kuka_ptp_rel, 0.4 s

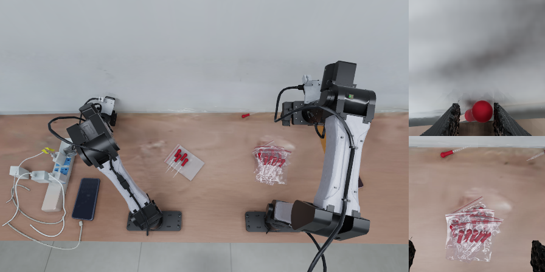R joints -13 77 98 -85 -7 -11, 274 -259 301, 46 2 -89, 1 -100 -2, 94. L joints 35 128 71 27 18 38, 493 503 28, 84 21 -49, 0 -92 -40, 30. Camera -105 28 859, 48 1 -88, 1 -100 -1

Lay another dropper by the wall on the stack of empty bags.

L: PTP_REL {A1 -0.08, A2 0.17, A3 0.29, A4 -0.10, A5 -0.07, A6 -0.04}
L: GRIP(30.3)
